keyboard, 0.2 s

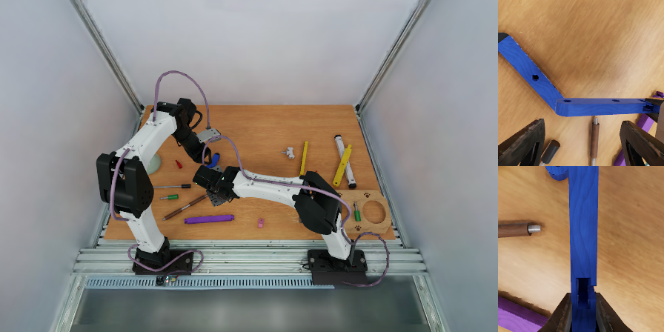R -104 780 334, -18 93 31, 87 1 49, 14. L -163 700 448, 35 93 -4, 55 -24 -80, 56. Camera 858, 0 86 51, 100 0 0

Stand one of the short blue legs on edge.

R> a2 f11 s6 x14
